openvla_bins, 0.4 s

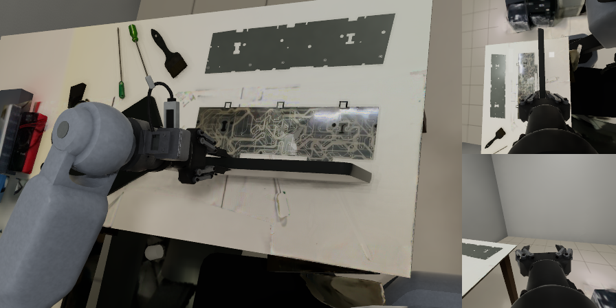R 537 -199 662, 5 -86 51, 90 -18 -41, 90. L -5 17 817, 59 14 80, -9 99 -10, 20. Camera 884, -45 -27 -85

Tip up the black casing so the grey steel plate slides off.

128 128 128 128 128 128 255 128 170 131 177 131 101 0
